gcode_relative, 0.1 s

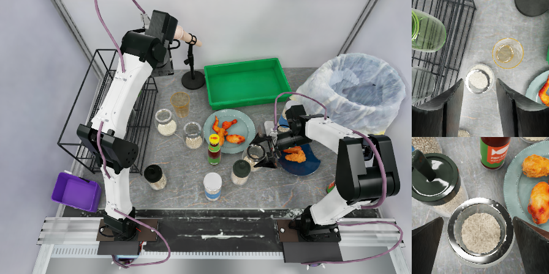R 250 -139 95, -9 90 -42, 100 9 -2, 85. L 459 193 299, 67 24 -71, 24 -97 -10, 37. Camera -115 15 860, 50 3 -87, 1 -100 -3

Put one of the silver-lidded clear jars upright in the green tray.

T1 G91 G1 X0.0 Y0.0 Z0.0 A0.0 B0.0 C0.0 S85.7
T2 G91 G1 X4.1 Y-7.8 Z-10.2 A-0.1 B1.1 C-2.5 S35.9
